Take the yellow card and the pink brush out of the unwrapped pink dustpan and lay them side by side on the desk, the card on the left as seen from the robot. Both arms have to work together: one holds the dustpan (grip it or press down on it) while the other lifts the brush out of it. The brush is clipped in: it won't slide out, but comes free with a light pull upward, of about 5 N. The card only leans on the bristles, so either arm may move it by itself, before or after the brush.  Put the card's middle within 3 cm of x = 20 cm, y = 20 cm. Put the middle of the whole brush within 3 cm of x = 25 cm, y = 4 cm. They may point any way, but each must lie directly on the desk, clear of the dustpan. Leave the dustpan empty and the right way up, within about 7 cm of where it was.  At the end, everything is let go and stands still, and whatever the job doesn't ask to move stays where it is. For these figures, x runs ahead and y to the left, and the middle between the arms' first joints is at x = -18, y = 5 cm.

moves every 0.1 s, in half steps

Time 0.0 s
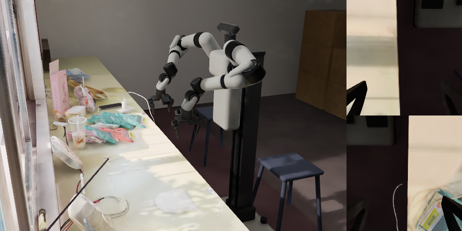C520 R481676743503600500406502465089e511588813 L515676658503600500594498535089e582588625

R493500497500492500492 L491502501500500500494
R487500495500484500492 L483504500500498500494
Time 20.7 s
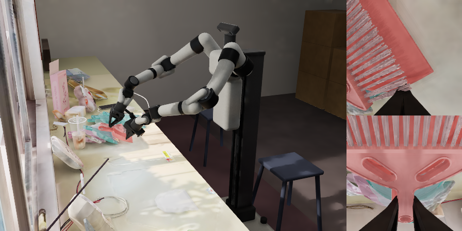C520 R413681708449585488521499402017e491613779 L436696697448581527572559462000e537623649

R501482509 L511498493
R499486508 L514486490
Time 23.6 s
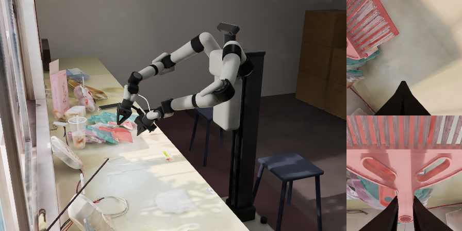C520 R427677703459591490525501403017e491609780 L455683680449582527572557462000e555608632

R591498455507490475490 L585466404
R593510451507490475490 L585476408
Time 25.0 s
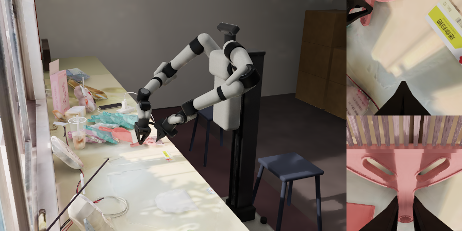C520 R455699690483598495536501407017e492620769 L479679653449582526573557463000e577592625

R500504496 L500498504
R499504497 L499498504
R499504497 L499498504
R499504497 L499498504
R500504496 L499498504
R499504497 L499498504
R501504498
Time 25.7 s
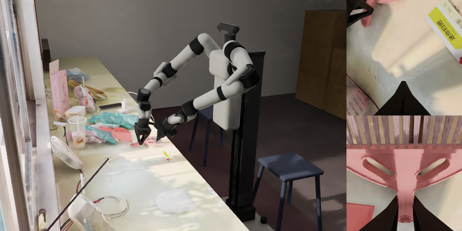C520 R455700690483598495535501406017e492620769 L479679654449582527573557463000e577592625

R501504498 L499498504
R501504498
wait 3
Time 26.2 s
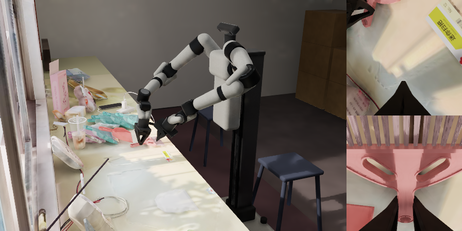C520 R455700690483598495535501406017e492620769 L479679654449582527573557462000e577592625

R501500498498500499522
R498500499498500499521
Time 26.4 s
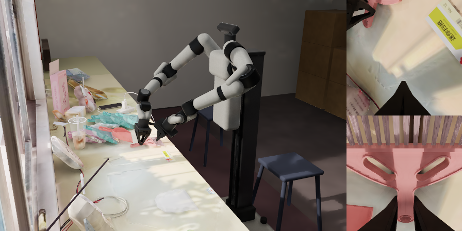C520 R455700690483598494535501406019e492620769 L479679654449582527573557462000e577592625

R498486499500500500518
R499472502
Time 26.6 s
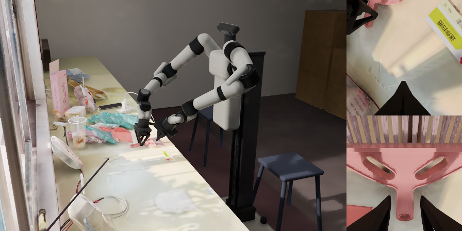C520 R455699689483598494535500406036e492620770 L479679654449582527573557462000e577592625

R498452506
R493436506
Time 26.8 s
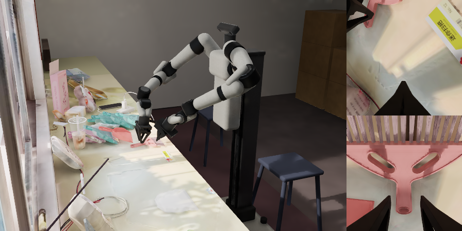C520 R456695689484598494536500407036e492618771 L479679654449582527573557462000e577592625

R492434516
R495436526
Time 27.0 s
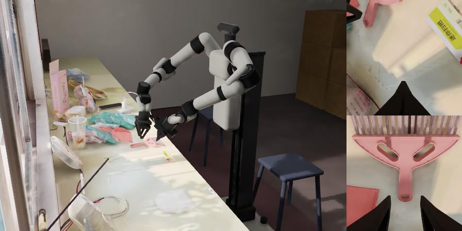C520 R456689690484598493536500407036e491614773 L479679654449582527573557462000e577592625

R496452528
R495466526
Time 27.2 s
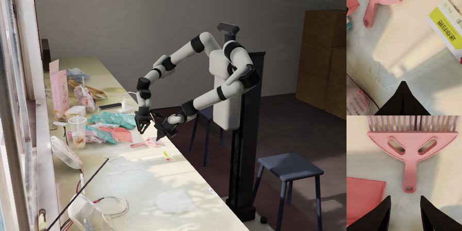C520 R456684693483598493536500407036e491611776 L479679654449582527573557462000e577592625

R496484516
R497494507
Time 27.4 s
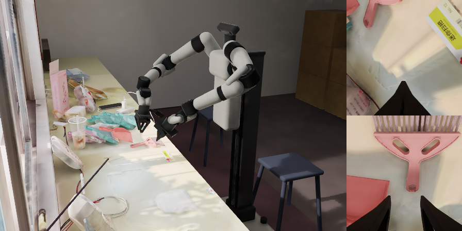C520 R455683694483598494535500406036e491611777 L479679654449582527573557462000e577592625

R499498504
R499496502
R499496504
R499498504
R499496504
R499496504
R499496502
R499498504
R499496504
R499496504
R499496504
R499496504
R499498504
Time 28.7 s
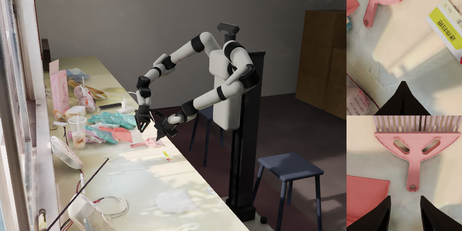C520 R455683694483598494535500406036e491610777 L479679654449582527573557462000e577592625

hold
hold
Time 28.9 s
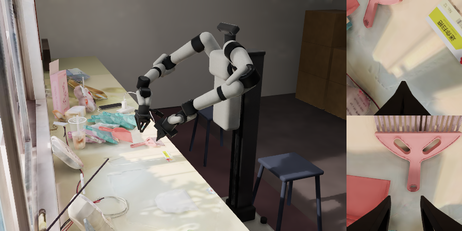C520 R455683694483598494535500406036e491610777 L479679654449582527573557462000e577592625

hold
hold
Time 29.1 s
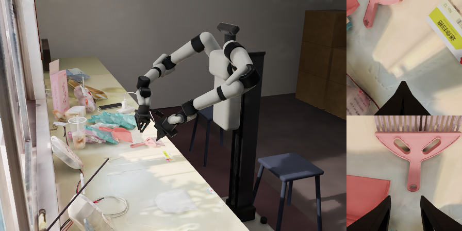C520 R455683694483598494535500406036e491610777 L479679654449582527573557462000e577592625

hold
hold
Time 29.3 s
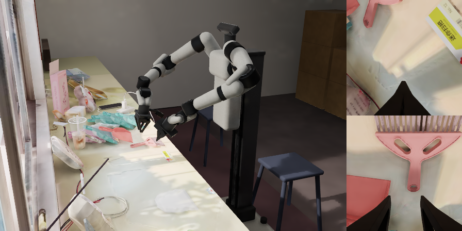C520 R455683694483598494535500406036e491610777 L479679654449582527573557462000e577592625

hold
hold
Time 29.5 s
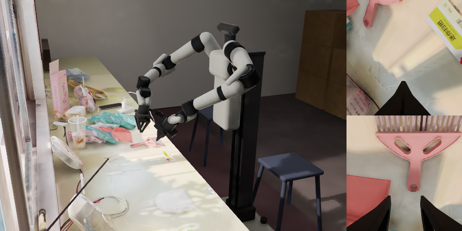C520 R455683694483598494535500406036e491610777 L479679654449582527573557462000e577592625

hold
hold
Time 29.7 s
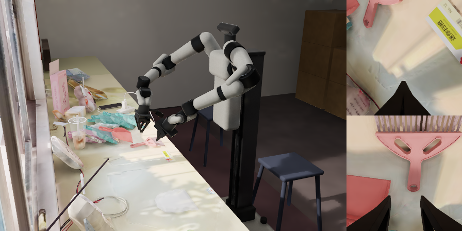C520 R455683694483598494535500406036e491610777 L479679654449582527573557462000e577592625

hold
hold
